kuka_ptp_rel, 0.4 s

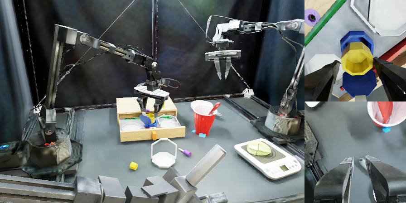R joints -55 -5 13 26 103 -114, 153 -248 226, -51 13 -85, 45 88 -13, 15. L joints 21 16 8 2 64 -25, 142 85 81, 3 -1 -100, -73 -69 -1, 45. Camera -745 287 525, 90 -21 -39, -23 -97 1

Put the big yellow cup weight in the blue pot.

R: GRIP(15.3)
L: PTP_REL {A1 -0.03, A2 -0.10, A3 0.04, A4 0.01, A5 0.14, A6 0.04}
L: GRIP(33.3)
